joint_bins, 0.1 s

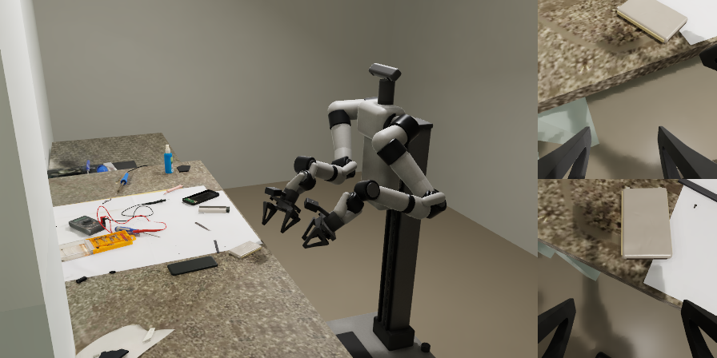R joints 8 -37 -41 -88 -23 71 8, 548 212 63, 60 32 -74, 47 -88 0, 84. L joints 24 41 39 -137 26 59 -38, 486 352 62, 73 -25 -64, -33 -94 0, 52. Torso joints 680. Base. Camera 1045 1709 807, -29 -89 -34, -95 30 0

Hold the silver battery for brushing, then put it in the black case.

128 128 128 128 128 128 128 238 128 128 128 128 128 128 128 147 128 132 129 128
